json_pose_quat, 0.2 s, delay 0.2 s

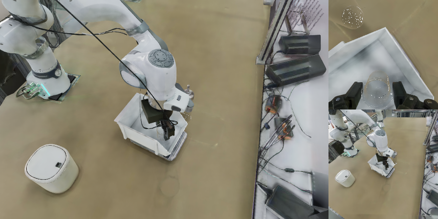R 619 -137 85, 0 0 -100, 71 -71 0, 51. Camera 779 -587 836, -20 58 -79, 95 31 -1
{"arm": {"position": [0.619, -0.137, 0.085], "rotation": [0.001, 0.924, 0.383, -0.002], "gripper": 0.051}}

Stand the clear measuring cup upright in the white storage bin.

{"arm": {"position": [0.620, -0.136, 0.096], "gripper": 0.064}}
